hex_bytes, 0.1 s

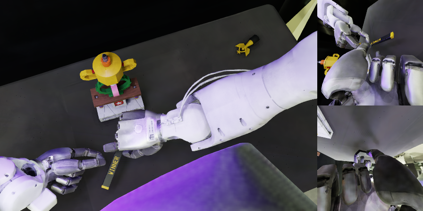R -96 701 163, -43 89 -14, 88 38 -27, 15, tips -27 -85 196, -23 -104 194, -14 -76 99, 6 -79 90, 22 -88 79. L -142 706 139, 95 30 -3, -28 89 35, 30, tips -45 77 196, -42 116 197, -18 73 100, 1 74 93, 22 80 85. Camera 789, 0 93 38, 100 0 0

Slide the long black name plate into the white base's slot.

800800800800800800FFF8008008008008008008008008008008008008008008007F680081C8027EC7E6C8781081F7F480E7D87F1800800800800800800800800800
